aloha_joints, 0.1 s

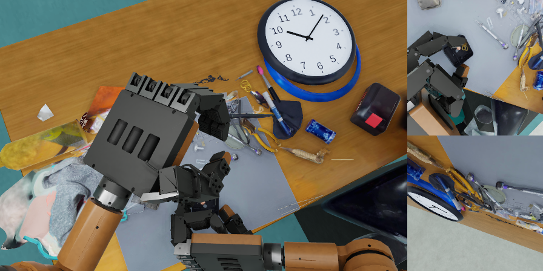R joints 149 -103 33 43 84 -18 64, 507 61 34, 83 -15 -53, -33 -91 -25, 49, tips -92 -72 150, -116 -136 143, -77 -139 150, -37 -90 43, -18 -109 36. L joints -120 -65 -68 99 28 -22 90, 588 58 252, -11 -71 -70, 99 -3 -13, 33, tips -96 78 145, -91 108 145, -68 125 143, -37 90 42, -19 109 35. Camera 444 150 760, 29 -12 -95, -10 -99 10
[-2.096, -1.143, -1.180, 1.734, 0.482, -0.389, 1.570, 0.22, -0.096, 0.078, 0.145, -0.091, 0.108, 0.145, -0.068, 0.125, 0.143, -0.037, 0.090, 0.042, -0.019, 0.109, 0.035, 2.606, -1.793, 0.575, 0.755, 1.471, -0.322, 1.118, 0.33, -0.092, -0.072, 0.150, -0.116, -0.136, 0.143, -0.077, -0.139, 0.150, -0.037, -0.090, 0.043, -0.018, -0.109, 0.036]

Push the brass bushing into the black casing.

[-2.096, -1.143, -1.180, 1.734, 0.482, -0.389, 1.570, 0.22, -0.096, 0.078, 0.145, -0.091, 0.108, 0.145, -0.068, 0.125, 0.142, -0.037, 0.091, 0.043, -0.019, 0.110, 0.035, 2.601, -1.806, 0.589, 0.732, 1.494, -0.324, 1.076, 0.32, -0.092, -0.072, 0.150, -0.116, -0.136, 0.144, -0.077, -0.139, 0.150, -0.038, -0.091, 0.042, -0.018, -0.109, 0.035]
